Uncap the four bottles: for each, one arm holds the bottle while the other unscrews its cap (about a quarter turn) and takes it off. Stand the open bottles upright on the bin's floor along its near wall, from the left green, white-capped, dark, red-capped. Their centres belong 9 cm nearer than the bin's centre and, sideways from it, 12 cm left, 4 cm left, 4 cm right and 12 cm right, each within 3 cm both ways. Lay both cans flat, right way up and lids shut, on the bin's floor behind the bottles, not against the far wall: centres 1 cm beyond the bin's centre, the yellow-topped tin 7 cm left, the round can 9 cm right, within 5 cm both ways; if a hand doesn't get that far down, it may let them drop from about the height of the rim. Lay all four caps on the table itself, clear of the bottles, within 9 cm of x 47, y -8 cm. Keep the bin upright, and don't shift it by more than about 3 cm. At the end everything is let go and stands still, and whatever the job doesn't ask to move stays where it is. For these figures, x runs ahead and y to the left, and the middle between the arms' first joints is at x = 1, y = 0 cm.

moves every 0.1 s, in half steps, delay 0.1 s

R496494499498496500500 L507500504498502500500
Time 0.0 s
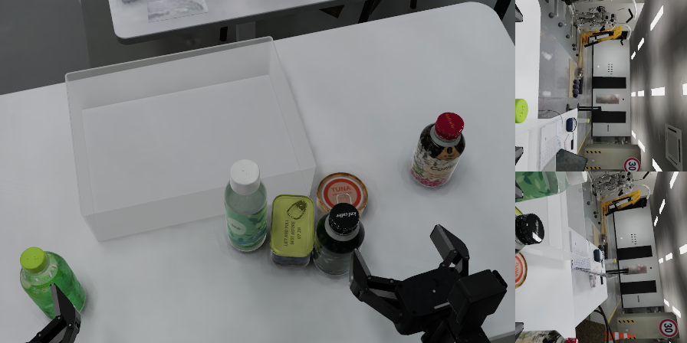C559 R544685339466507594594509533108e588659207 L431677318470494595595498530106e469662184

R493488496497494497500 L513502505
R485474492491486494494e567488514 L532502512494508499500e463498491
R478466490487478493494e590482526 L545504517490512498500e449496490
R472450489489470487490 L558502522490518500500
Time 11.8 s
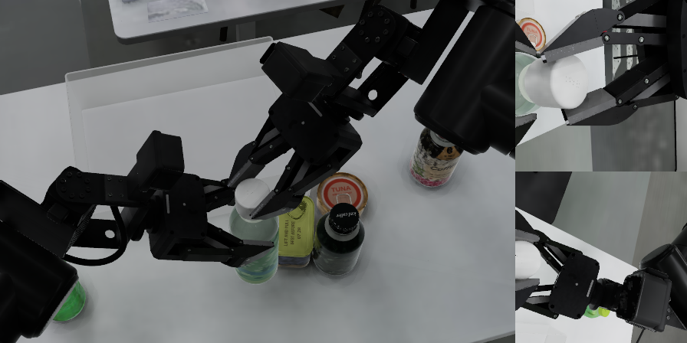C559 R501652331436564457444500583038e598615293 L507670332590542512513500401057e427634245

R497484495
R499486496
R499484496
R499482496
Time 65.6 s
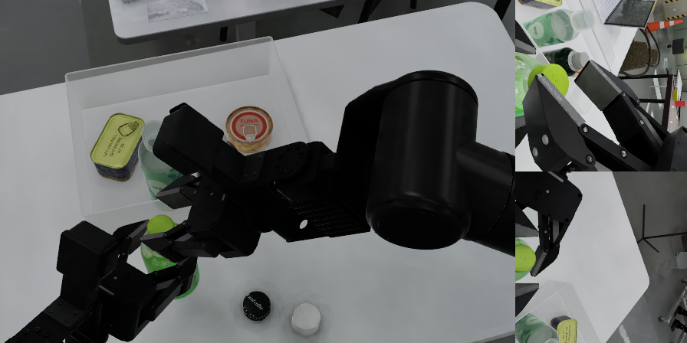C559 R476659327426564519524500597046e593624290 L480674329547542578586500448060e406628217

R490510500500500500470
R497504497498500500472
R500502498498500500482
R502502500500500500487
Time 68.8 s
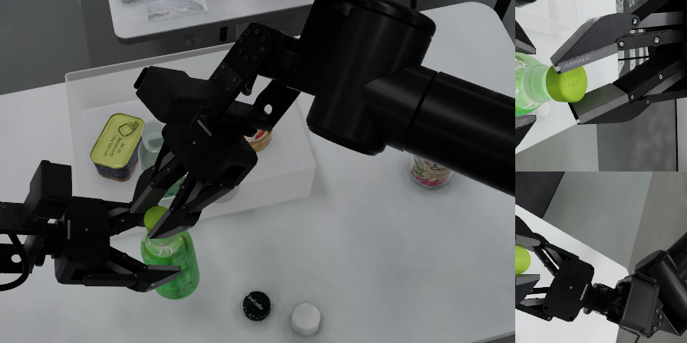C559 R475655325439564454439500579029e578609299 L481674327590542513514500401060e414626238

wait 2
R505496503 L495498503498496500490
R510492509 L490494506498492500490
R522484520 L475488510500482500490
R532478528 L462484513502474500490
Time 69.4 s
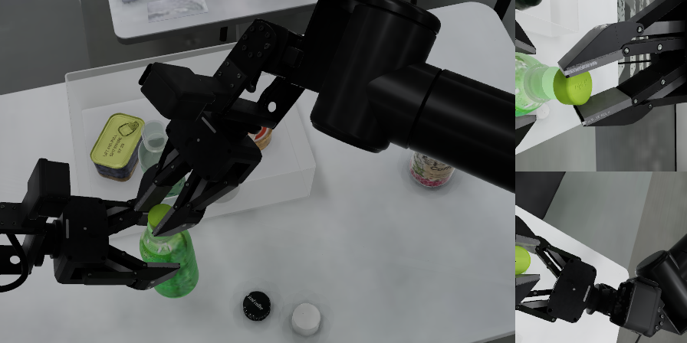C559 R477654326439564453439500579029e579609299 L480673328589542517519500402060e413625237

R543476535 L455486518500468500490
R546476538 L455484524500466500490
R547494534500506500490 L459486531500464500490
R543512527500508500490 L462488538500464500490
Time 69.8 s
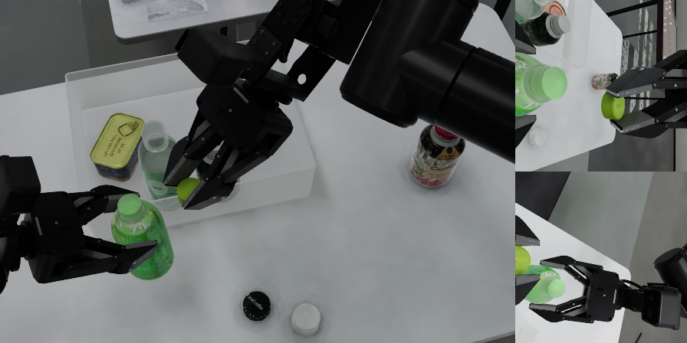C559 R486650333439564454440500580029e584607299 L470669335581542542546500411060e408623230

R540538514500508500490 L469492542500464500490
R537554507500508500490 L470492548500464500490
R539564501500508500490 L474492547500464500490
R539566501500510500490 L476490550500464500490
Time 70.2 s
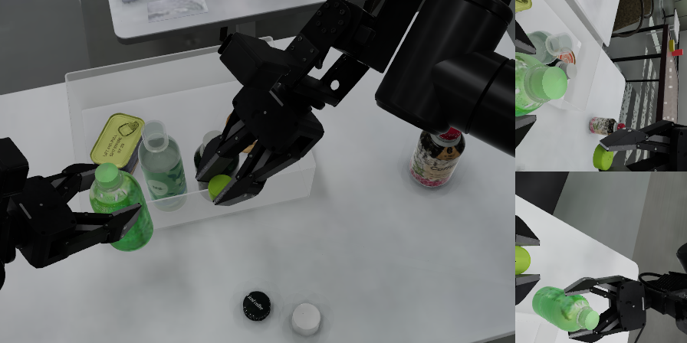C559 R493657335436564457444499583029e589609297 L464668344568543560566500425060e407623229

R539568499499510498490 L480490549500466498490
R539568499499510498490 L478490550500464498490
R537566501498508500490 L476492550500464500490
R539568501498508500490e519536480 L478490550500466500490e525524516
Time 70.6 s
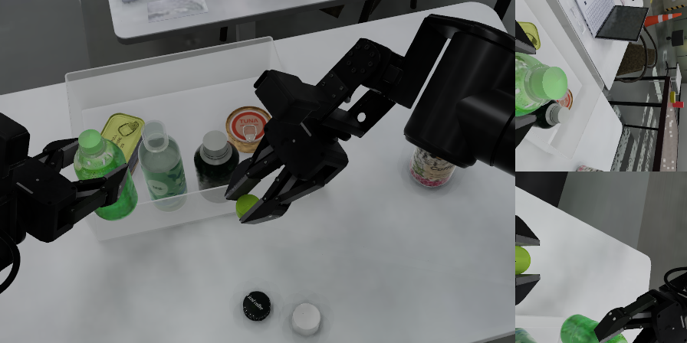C559 R501670336433564462450499587029e595615294 L457667356546543578586500449060e409625231

R539568501499510498490e518536478 L478496548500468500490e528528519
R537566501498512500490 L479502544502468499490
R539566501498510500490 L484522531500476498490
R541568502498510500490 L491536520500486498490
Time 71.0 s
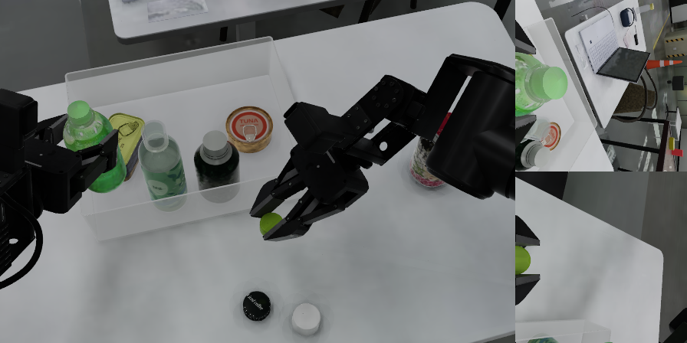C559 R508683336431564467456500590029e598621290 L453668365528542586595500469060e414630234

R539568501500510500490 L492554508500492500490
R539568499499510498490 L496568499
R539568501499510498490 L499576494
R537566501500510500490 L501576494
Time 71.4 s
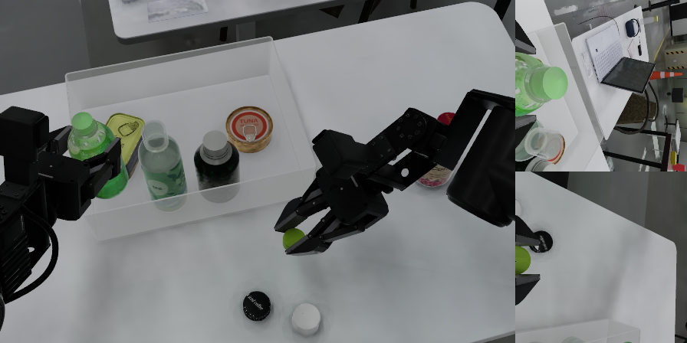C559 R516695338429564472463499593029e599626287 L452679366525542587596500472060e419634235

R530568497498508500490 L501570496
R524568495498508500490 L501566494
R512564495 L501550496
R502562492498504500490 L501540496
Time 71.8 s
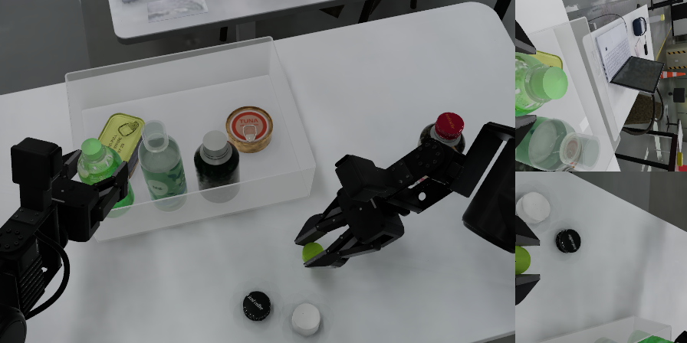C559 R522708338427564476468499595029e595631285 L452691365525542587596500472060e423638236

R492550492 L500524498
R488540491 L500516498
R489524493 L500506498500500500514
R491514494 L502504499500500500509
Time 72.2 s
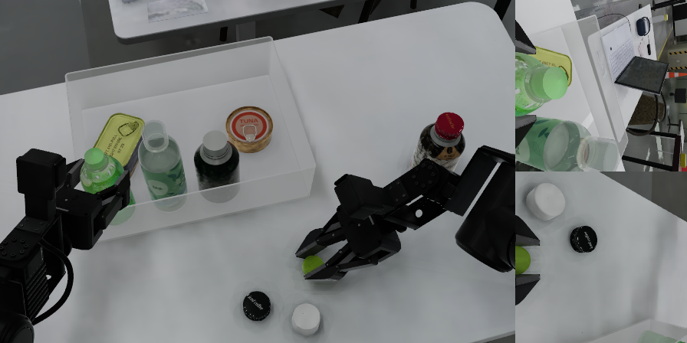C559 R521716337427564476469500595029e587635284 L452694365525542587596500472061e425639237

R495506497500498500516 L502502499500502500506
R497504497500498500516 L500504498
R497502497500500500513 L499506498
L499506498
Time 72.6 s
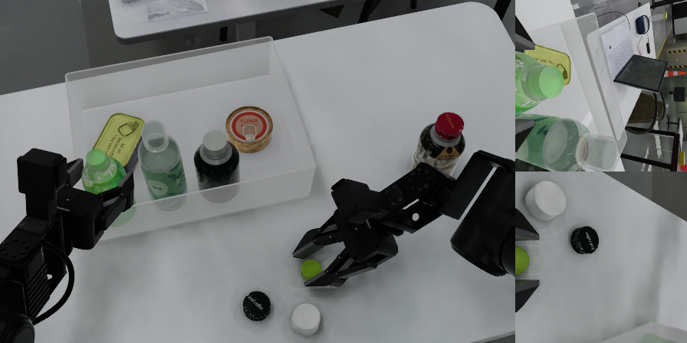C559 R520717337427564476469500595042e585635284 L452694365526542587596499472068e425639237

L499506498
L499506498
L499506498
L499496496
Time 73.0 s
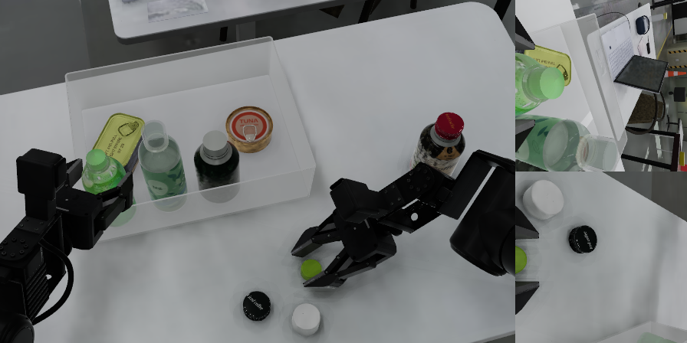C559 R520716337427564476469500595044e585635284 L452694365526542587596499472068e425639236

L498488491
R502494500 L491476479
R506486501 L487468468
R517472506500502500500 L484462457
